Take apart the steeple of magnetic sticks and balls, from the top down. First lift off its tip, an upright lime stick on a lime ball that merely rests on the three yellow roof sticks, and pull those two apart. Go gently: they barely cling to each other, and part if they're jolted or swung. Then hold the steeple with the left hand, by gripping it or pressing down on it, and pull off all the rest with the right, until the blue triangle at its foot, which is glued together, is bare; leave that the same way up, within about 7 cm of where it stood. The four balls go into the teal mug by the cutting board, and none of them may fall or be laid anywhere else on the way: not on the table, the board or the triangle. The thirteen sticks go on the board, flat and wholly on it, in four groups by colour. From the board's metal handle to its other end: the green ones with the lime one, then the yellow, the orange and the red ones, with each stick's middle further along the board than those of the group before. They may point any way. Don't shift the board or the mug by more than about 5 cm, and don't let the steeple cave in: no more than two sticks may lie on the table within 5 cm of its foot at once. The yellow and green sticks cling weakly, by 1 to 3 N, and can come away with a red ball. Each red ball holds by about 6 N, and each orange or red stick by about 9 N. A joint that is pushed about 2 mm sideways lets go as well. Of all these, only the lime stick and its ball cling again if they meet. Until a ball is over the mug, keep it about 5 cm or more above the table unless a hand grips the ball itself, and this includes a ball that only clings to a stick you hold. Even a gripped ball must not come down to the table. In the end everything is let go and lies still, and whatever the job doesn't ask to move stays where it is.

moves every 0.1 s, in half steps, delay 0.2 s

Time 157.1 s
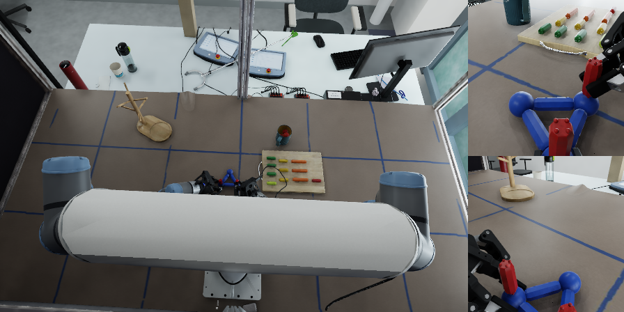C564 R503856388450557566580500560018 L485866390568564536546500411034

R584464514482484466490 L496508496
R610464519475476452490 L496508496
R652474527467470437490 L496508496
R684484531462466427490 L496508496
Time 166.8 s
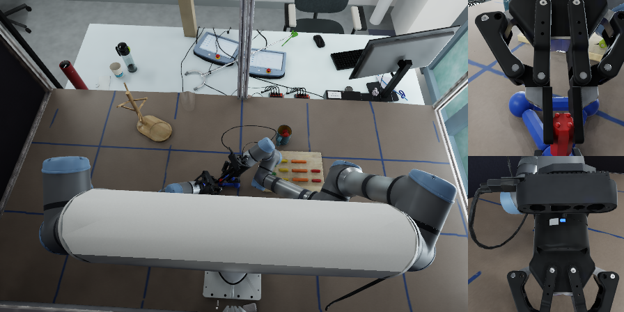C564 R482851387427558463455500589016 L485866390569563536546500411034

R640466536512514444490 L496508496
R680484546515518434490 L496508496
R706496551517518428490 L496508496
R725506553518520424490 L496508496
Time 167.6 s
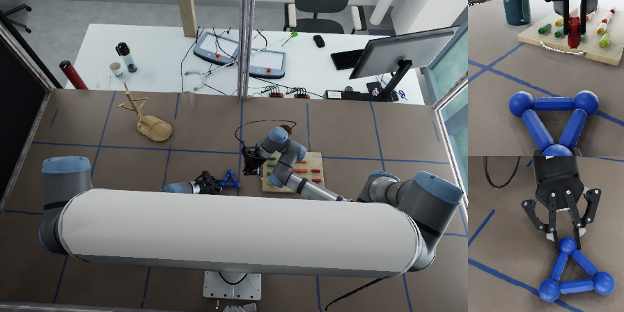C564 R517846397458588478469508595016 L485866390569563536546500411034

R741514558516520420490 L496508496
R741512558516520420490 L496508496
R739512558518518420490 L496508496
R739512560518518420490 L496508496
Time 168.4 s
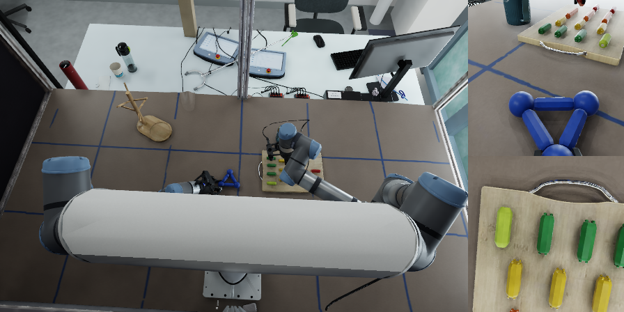C564 R574851411520598494491508599016 L485866390569563536546500411034

R680526546514516438490 L496508496
R634540534509510455490 L496508496
R595550524507508467490 L496508496
R558552514504504481490 L496508496
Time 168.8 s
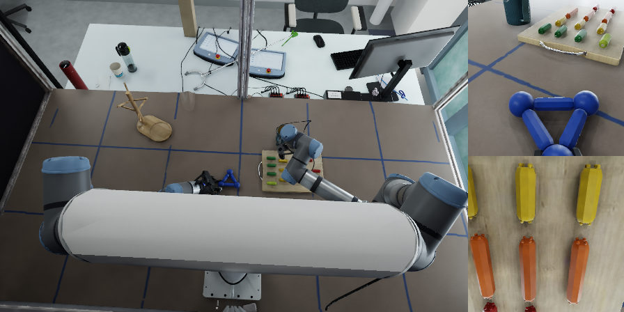C564 R599853418547588497501503600016 L485866390569563536546500411034

R531554507503502490490 L496508496
R514544503 L496508496
R506534501 L496508496
R502524500 L496508496
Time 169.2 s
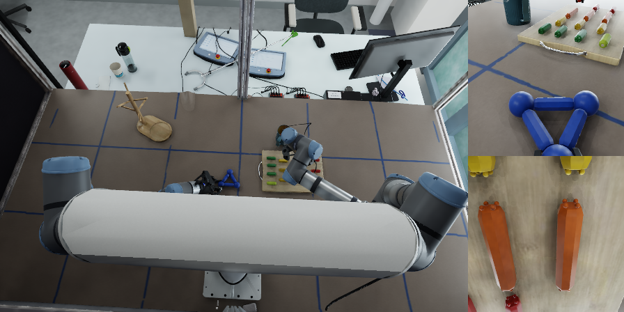C564 R608858420556583498503500600016 L485866390569563536546500411034

R500514500 L496508496
R500508500 L496508496
R500506498 L496508496
R498504498 L496508496
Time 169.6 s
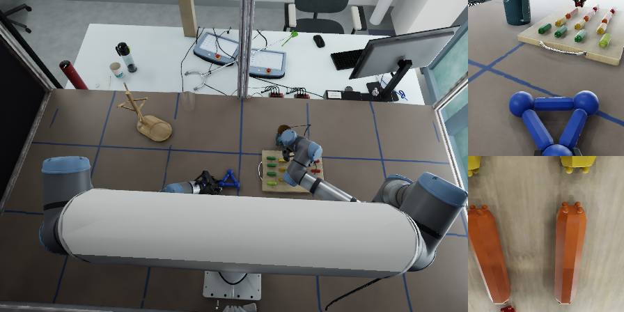C564 R609862420557582498504500600016 L485866390569563536546500411034

L496508496
L496508496
L496508496
L496508496
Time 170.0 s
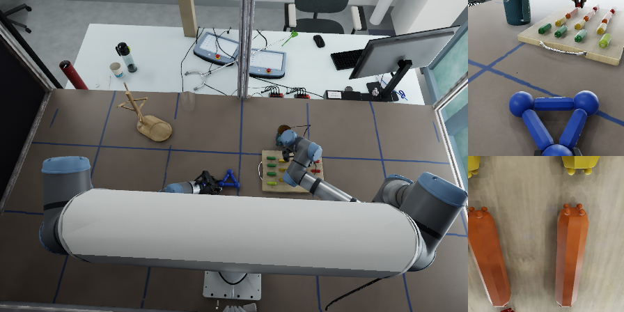C564 R609862420557582498503500600016 L485866390569563536546500411034

L496508496
L496508496
L496508496
L496508496
R500498502500500500519 L496508496498500502515
R500498502500500500519 L496506496498500502515
R500498502500500500519 L496508496498500502515
R500498502500500500519 L496508496498500502515
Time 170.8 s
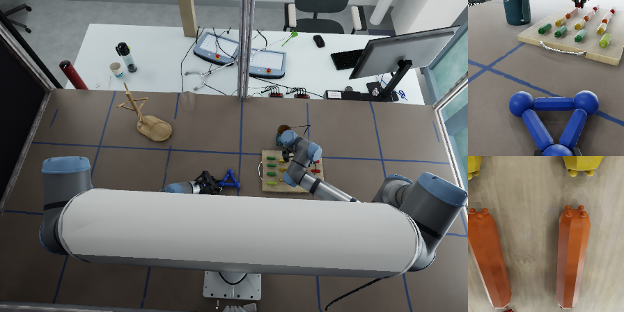C564 R609862420557582498503500600016 L485866390569563536546500411034

R502498500500500500511 L498504498500500500513
R502500500
hold
hold
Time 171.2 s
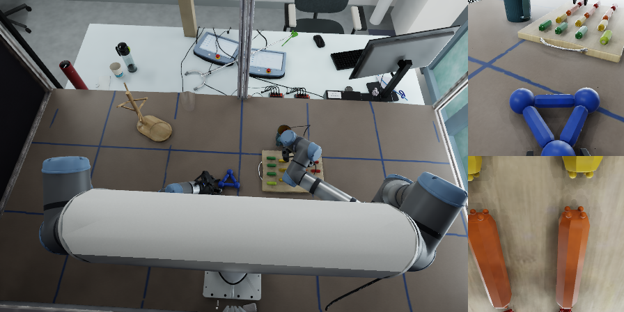C564 R608862420557582498503500600035 L484867389568564535546500411049

hold
hold
hold
hold
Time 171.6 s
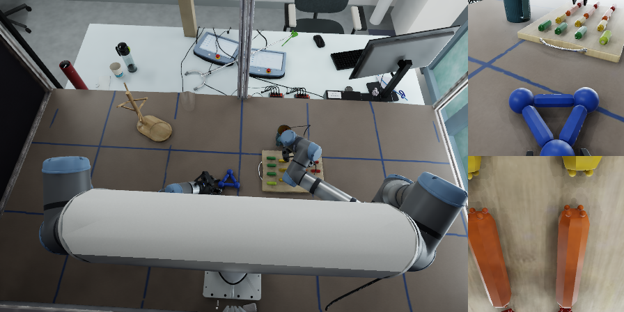C564 R609862420557582498503500600035 L484867389568564536546500411049

R506466499
R512432497
R533402489 L483482492
R552384481 L466464483
R574380474 L451444475
R587380469 L443430470
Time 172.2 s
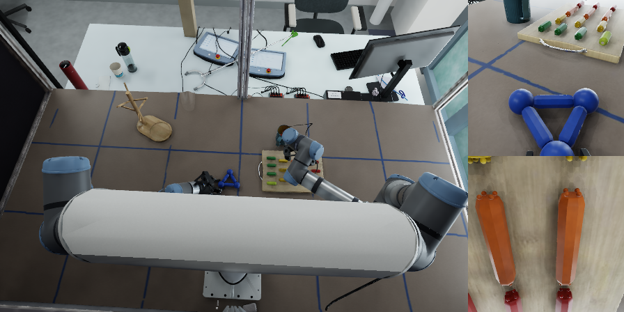C564 R610856420557582499503499600035 L484867389568564536546500411049

R583396469 L436418466
R576410472 L432412465
R556434478 L438418466
R541454484 L445426469
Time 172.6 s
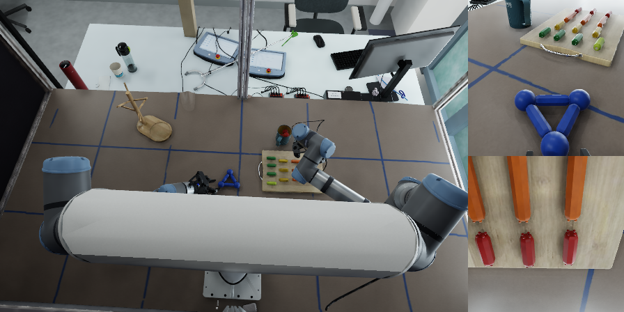C564 R620842417557582499503499600035 L477859386568564536546500411049

R525472491 L457444476
R514486495 L470460483
R508492497 L481474490
R504496498 L489486495
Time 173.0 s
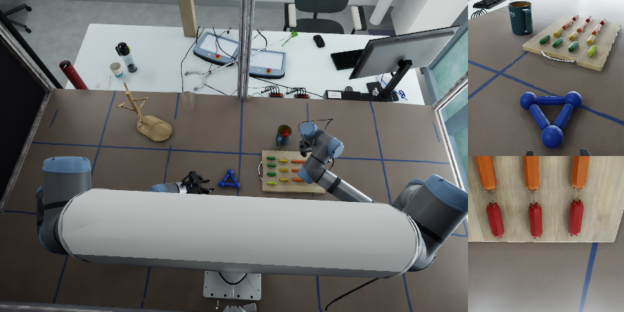C564 R625835415557582499503499600035 L471850382568564536546500411049

L494492497
L496496498
hold
hold
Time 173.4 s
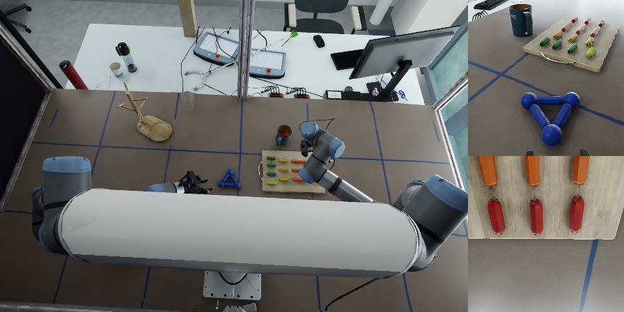C564 R626835414557582499503499600035 L469848381568564536546500411049

hold
hold
hold
hold
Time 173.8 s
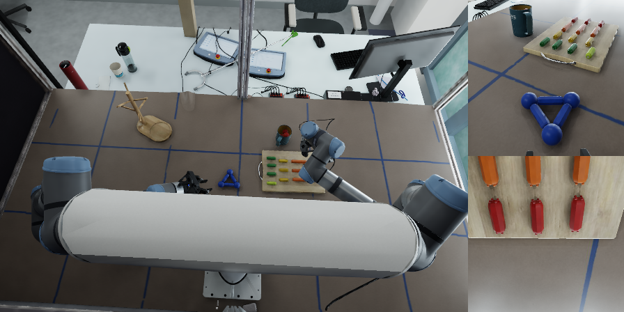C564 R626834414557582498503500600035 L469848381568564536546500411049

hold
hold
hold
hold
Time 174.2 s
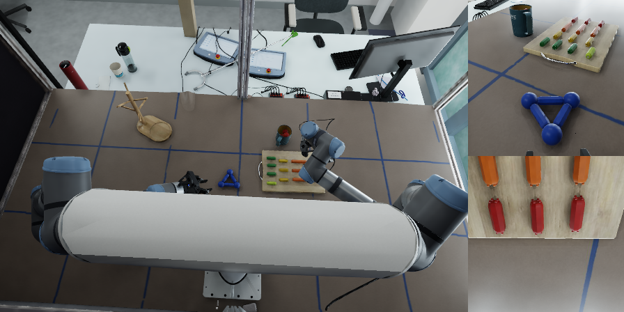C564 R626834414557582498503500600035 L469848381568564536546500411049

hold
hold
hold
hold
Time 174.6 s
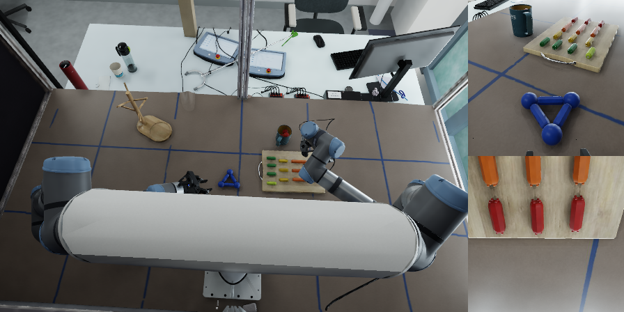C564 R626834414557582498503500600035 L469848381568564536546500411049

hold
hold
hold
hold
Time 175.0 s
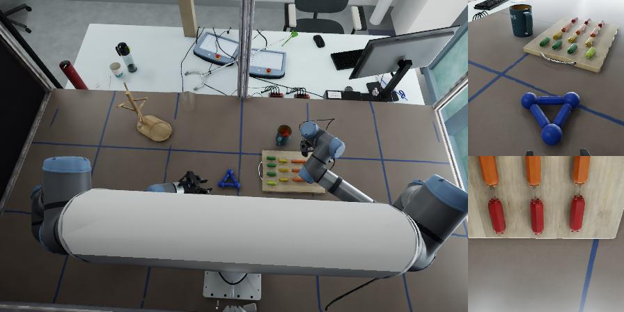C564 R626834414557582498503500600035 L469848381568564536546500411049

done
